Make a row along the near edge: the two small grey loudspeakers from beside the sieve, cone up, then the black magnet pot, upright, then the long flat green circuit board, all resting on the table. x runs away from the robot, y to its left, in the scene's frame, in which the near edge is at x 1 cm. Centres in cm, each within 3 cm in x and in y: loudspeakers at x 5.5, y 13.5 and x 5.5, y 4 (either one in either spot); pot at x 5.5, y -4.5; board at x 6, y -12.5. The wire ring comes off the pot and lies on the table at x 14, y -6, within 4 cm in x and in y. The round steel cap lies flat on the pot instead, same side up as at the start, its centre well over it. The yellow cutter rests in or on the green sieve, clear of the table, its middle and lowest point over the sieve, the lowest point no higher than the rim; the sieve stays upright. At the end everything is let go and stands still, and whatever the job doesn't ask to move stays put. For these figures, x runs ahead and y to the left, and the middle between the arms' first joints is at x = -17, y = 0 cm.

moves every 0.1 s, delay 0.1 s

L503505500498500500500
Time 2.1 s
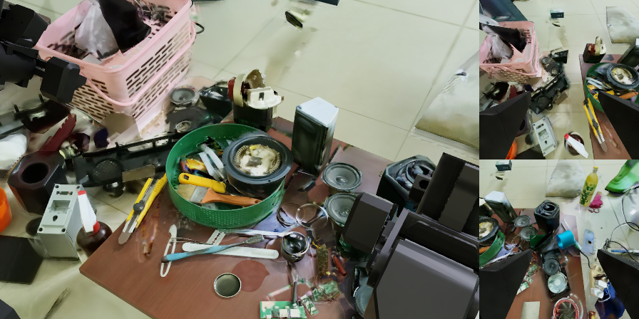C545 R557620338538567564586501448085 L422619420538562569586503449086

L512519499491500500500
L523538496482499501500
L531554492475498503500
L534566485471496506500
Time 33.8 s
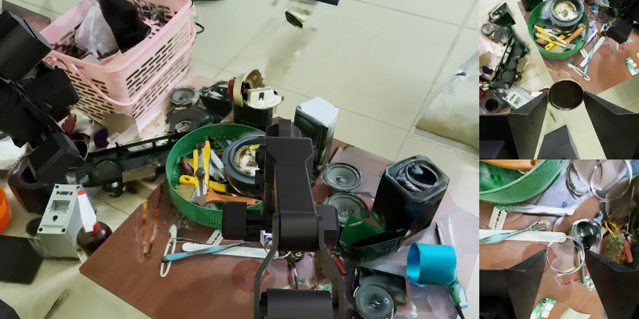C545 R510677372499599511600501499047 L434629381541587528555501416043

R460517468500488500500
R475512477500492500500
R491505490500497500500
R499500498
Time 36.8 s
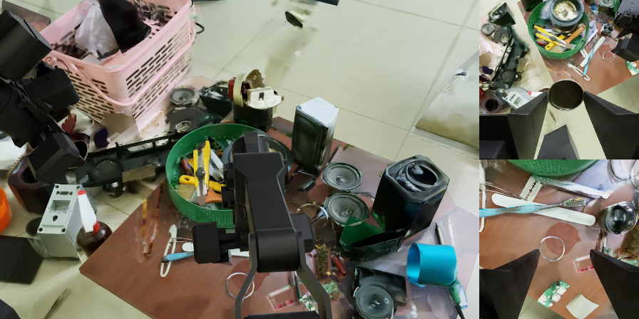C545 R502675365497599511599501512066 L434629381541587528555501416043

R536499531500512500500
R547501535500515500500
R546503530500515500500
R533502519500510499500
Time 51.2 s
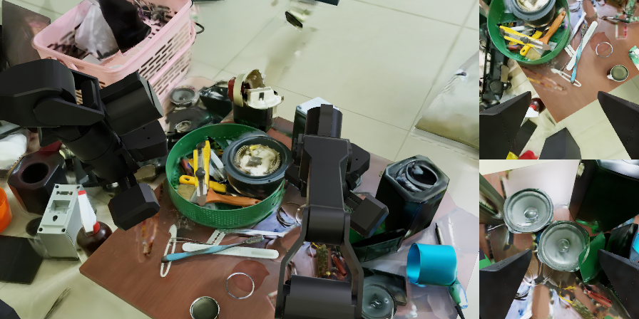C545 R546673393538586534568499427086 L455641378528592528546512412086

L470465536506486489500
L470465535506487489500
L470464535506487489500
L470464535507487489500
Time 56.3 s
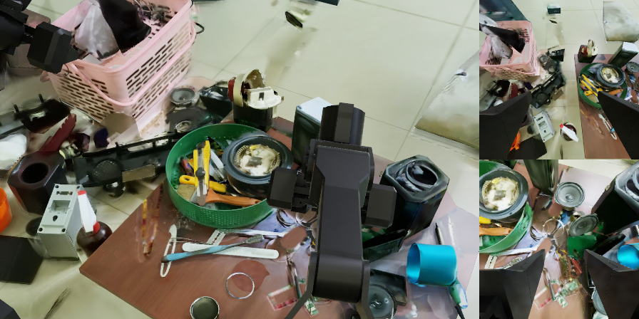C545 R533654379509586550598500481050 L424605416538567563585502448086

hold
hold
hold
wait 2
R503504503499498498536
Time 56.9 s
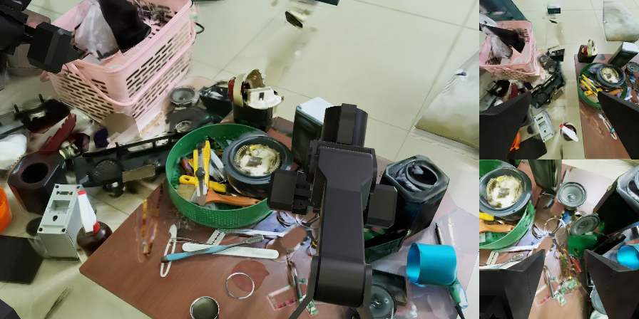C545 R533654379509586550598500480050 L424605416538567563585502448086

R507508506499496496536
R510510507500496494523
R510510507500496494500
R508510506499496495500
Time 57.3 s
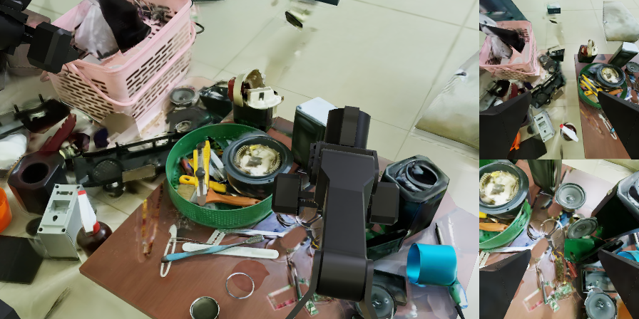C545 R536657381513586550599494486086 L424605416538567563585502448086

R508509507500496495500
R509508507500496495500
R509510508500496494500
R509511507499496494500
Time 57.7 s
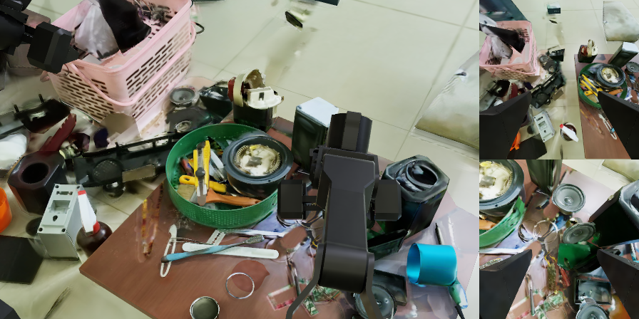C545 R538661383515585550599488491085 L424605416538567563585502448086

R508509506500496495500
R507508506500496496500
R508509507500496496500
R507508506499496495500
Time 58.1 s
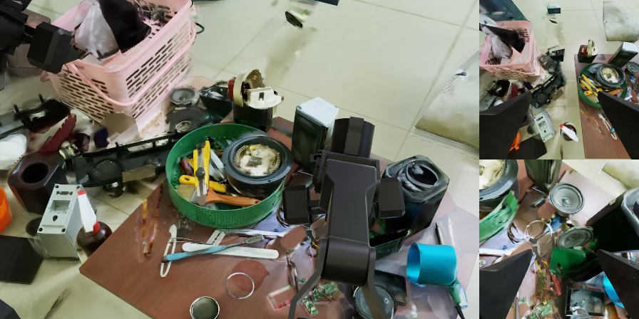C545 R541664386517584551598481497085 L424605416538567563585502448086

R507508505499497495500
R506507505500497496500
R506506505500498497500
R504505504500498498500
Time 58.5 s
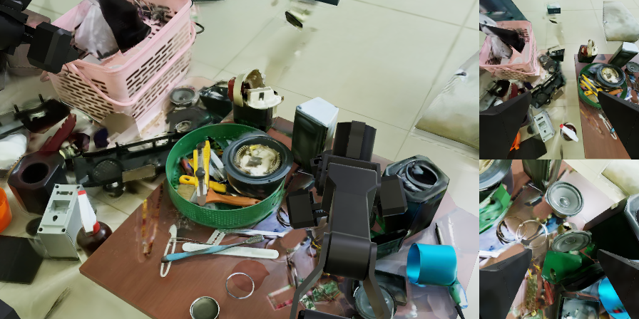C545 R544667388520583552597475502085 L424605416538567563585502448086

R503504503500498498500
R503503504500498497500
R504505503499498497500
R503504503
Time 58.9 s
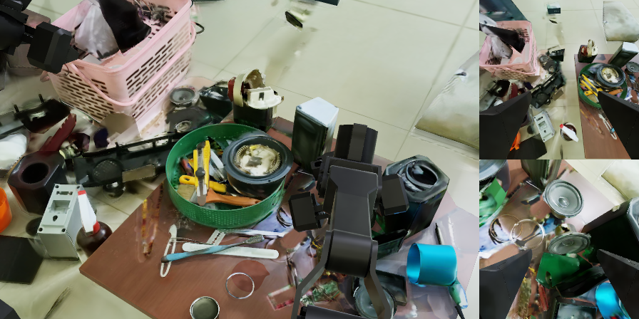C545 R545669389522583552596472505085 L424605416538567563585502448086

R503504503500499499500
R503503503500498498500
R503503502
R504505502500499498500
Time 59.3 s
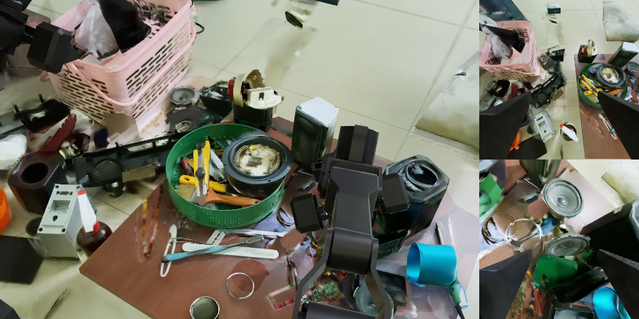C545 R546670390522582552595470507085 L424605416538567563585502448086

R503504502
R503503503500499498500
R503504502499498498500
R503503502
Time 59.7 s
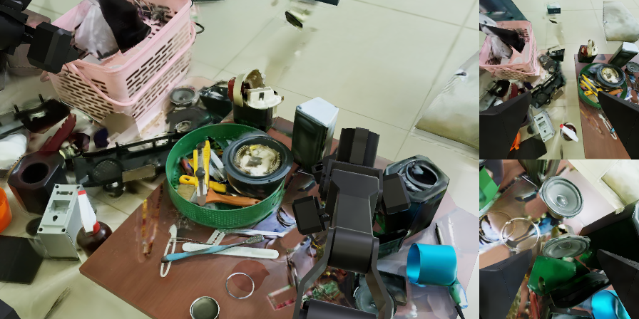C545 R547672391523582553594468508085 L424605416538567563585502448086

R503503502500499498500
R503503503
R502502502500499499500
hold
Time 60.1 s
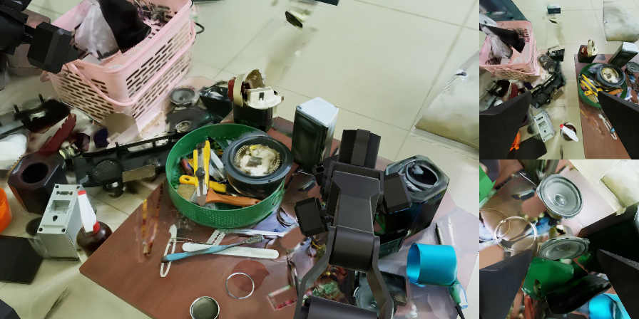C545 R548673392524581553594466510085 L424605416538567563585502448086

hold
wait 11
R501502500
R501505501
R501504502
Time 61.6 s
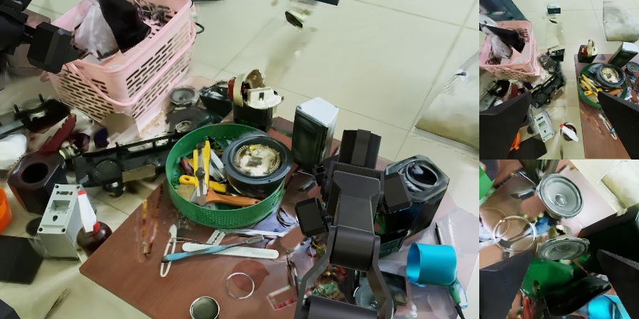C545 R549673392524581553593466510085 L424605416538567563585502448086

R500504502500499501500
R501504502
R501503502
R501503503500499500500
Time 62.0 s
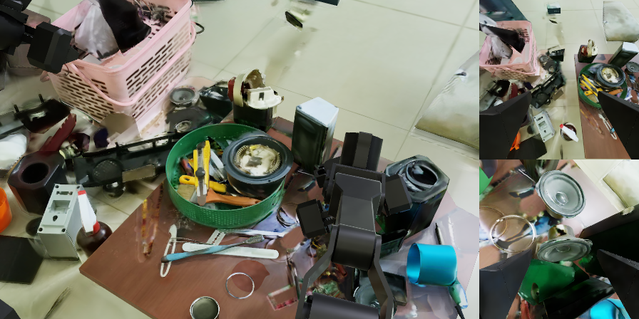C545 R549675392523582553594466511085 L424605416538567563585502448086

R501503503
R501503502
R501502502
R501502503
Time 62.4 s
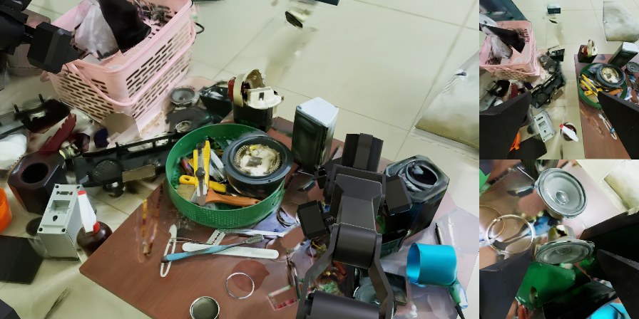C545 R550676393523582553593466512085 L424605416538567563585502448086

R501503503
R501503503
R500503503
R501503503
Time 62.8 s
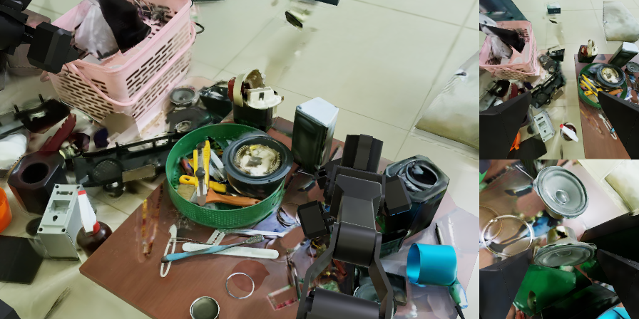C545 R550678394523582553593466512085 L424605416538567563585502448086

R501503503
R502503503
R501504503
R501502502
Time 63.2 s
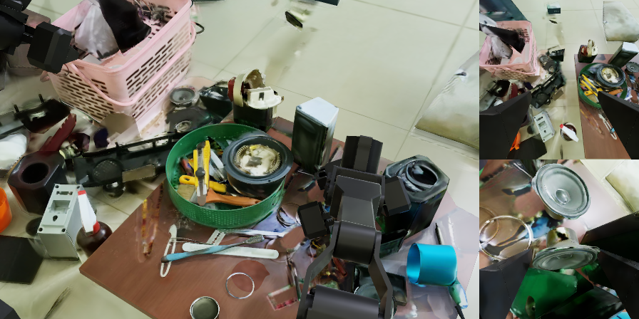C545 R551680395523582553593466512085 L424605416538567563585502448086

hold
hold
hold
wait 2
R499500500500499501465
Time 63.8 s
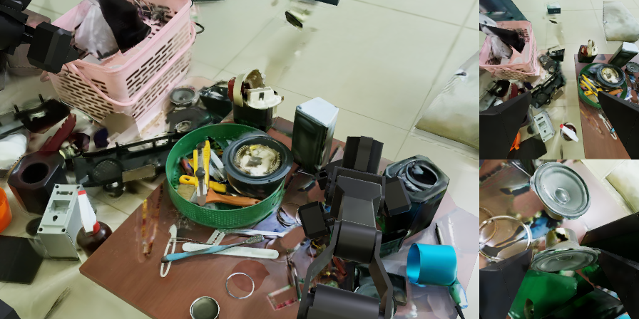C545 R551680396523582553593466512085 L424605416538567563585502448086

R497500500500499501465
R499500499500500500477
R499501499500500500482
R500500500500500500482
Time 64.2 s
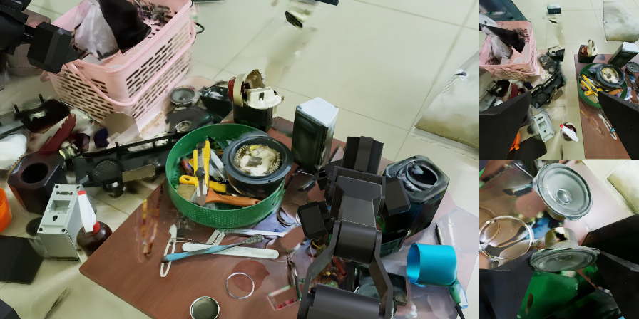C545 R550680396522582553594467512069 L424605416538567563585502448086

R500500500500500500482
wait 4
R497492501
R495482503
R492468502
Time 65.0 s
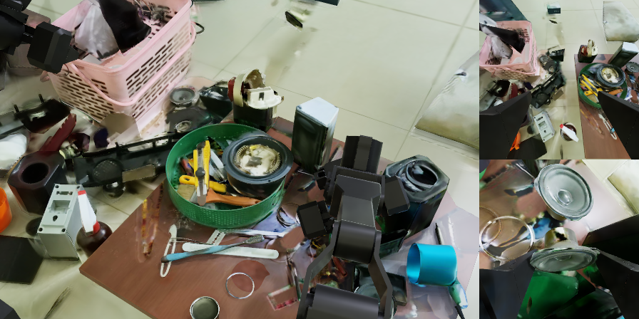C545 R549679396521582553594467513069 L424605416538567563585502448086

R492457501
R484460490501497500490
R479469479500494500490
R475474474500492500490
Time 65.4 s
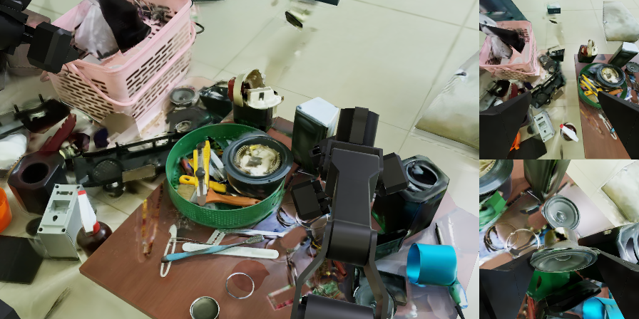C545 R543663393520582554593467516069 L424605416538567563585502448086

R476473474500491500490
R475472474500491500490
R475473474500492500490
R485485484500495500490
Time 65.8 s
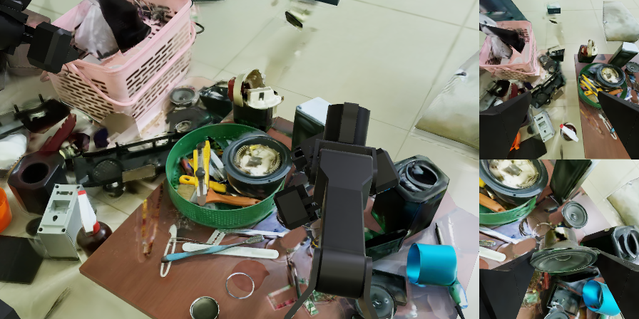C545 R535653384514582556591467526069 L424605416538567563585502448086

R495494495
hold
hold
hold
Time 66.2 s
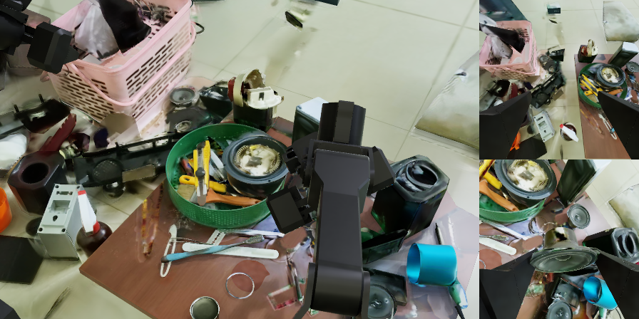C545 R532650381512582556590467528069 L424605416538568563585502448086

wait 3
R498500500
R495502502499497498490
R489504503498492495490
R484504504498488492490
R479507505497485490490
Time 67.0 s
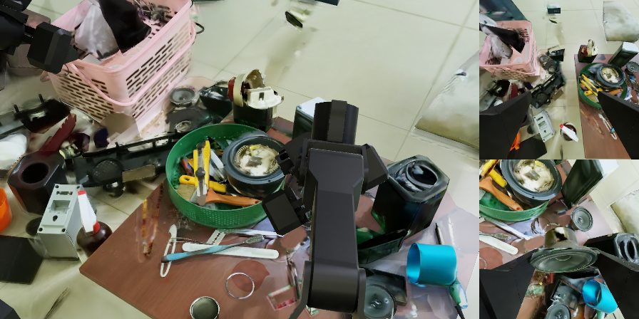C545 R528651382511582556585463537069 L424605416538568563585502448086

R474508506497482489490
R469509505496479487490
R466509505496477485490
R462511504496474483490
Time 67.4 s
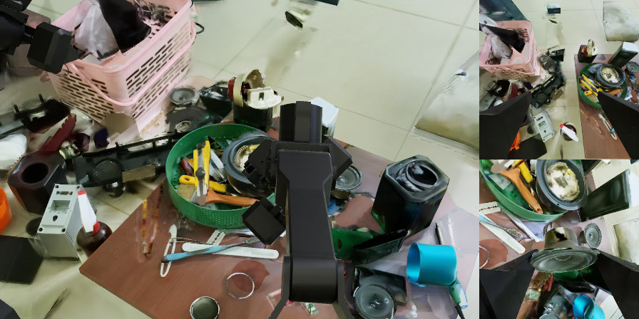C545 R517654384510583555567454558069 L424605416538568563585502448086

R459512504496472482490
R455513502496471482490
R453512500496469481490
R453513497496468480490
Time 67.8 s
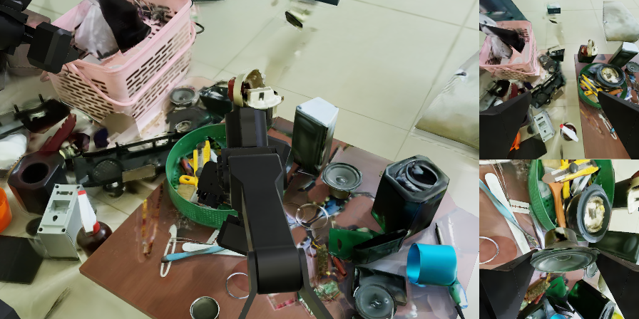C545 R500659385508584554527446580069 L424605416538567563585502448086

R452514496496467479490
R452512494497467479490
R451513492498467479490
R452512490499468479490
